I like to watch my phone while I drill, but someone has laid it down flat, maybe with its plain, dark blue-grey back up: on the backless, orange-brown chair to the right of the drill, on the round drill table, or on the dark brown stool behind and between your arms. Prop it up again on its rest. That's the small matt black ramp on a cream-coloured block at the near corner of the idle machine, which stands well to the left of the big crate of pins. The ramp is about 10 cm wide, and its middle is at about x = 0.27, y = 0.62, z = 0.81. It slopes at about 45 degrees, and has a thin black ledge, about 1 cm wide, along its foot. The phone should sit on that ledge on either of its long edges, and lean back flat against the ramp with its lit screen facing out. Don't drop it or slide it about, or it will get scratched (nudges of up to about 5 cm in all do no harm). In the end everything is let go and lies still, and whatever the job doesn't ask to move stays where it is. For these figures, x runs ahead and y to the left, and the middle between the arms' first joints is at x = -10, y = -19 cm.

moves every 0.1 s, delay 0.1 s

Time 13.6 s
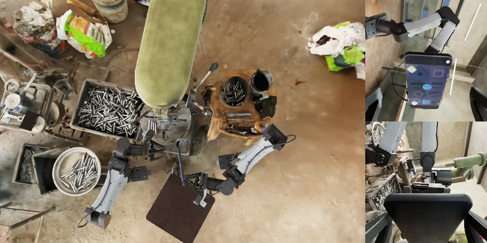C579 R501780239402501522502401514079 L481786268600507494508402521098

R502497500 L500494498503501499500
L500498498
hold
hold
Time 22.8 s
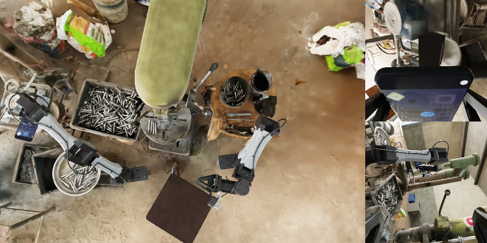C579 R516779237402499520504401514098 L309802315433573508571567478079

L487494492496499504490
L489495494497499503490
L490496494498498503490
L491498494498498503490
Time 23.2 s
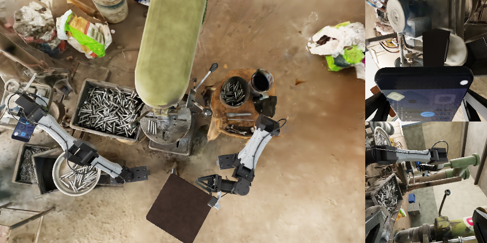C579 R516779237402499520504401514098 L308801315431572508569568476079

L492498493498498502490
L493499494498499502490
L495499496
L498499499
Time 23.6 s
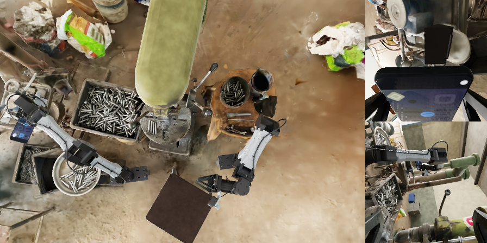C579 R516779237402499520504401514098 L306800313430571505568569476079

hold
hold
hold
L496505506
L493510510
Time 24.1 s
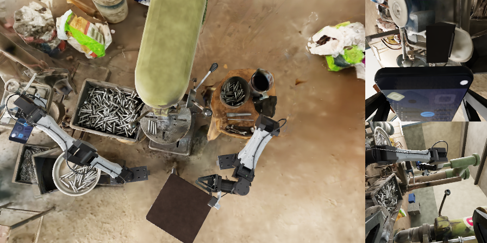C579 R516779237402499520504401514098 L305800313429571505568569476079

L486519518
L483525523
L487520520
L487520521
